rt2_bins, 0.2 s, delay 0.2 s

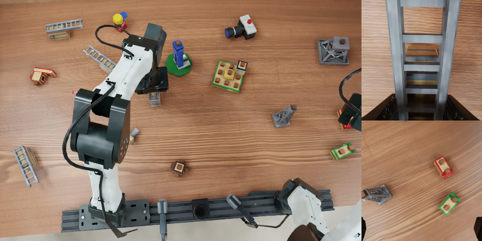R 172 -378 276, 47 -24 -85, -48 -88 -1, 95. L 367 119 62, 1 -1 -100, 4 -100 1, 31. Camera -4 50 883, 31 -1 -95, -7 -100 -1

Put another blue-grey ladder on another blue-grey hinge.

0 128 128 128 128 128 128 0 128 128 128 126 129 127 214
